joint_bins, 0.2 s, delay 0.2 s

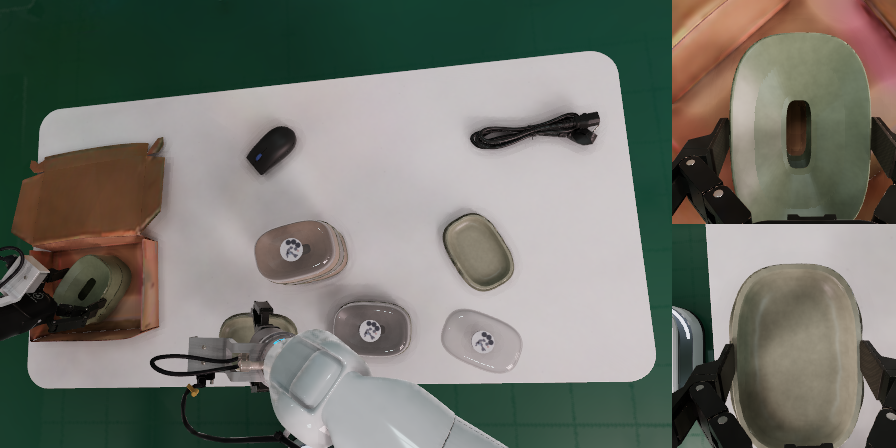R joints 92 -75 -77 74 -99 -65 51, 360 69 96, -2 46 -89, 100 1 -2, 87. L joints -78 37 47 -40 92 63 -29, 450 425 52, 31 -21 -93, -57 -82 -1, 96. Camera 456 -200 894, 13 16 -98, 2 -99 -16

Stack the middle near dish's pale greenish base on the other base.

141 145 135 135 139 118 133 184 128 128 128 128 128 127 128 205
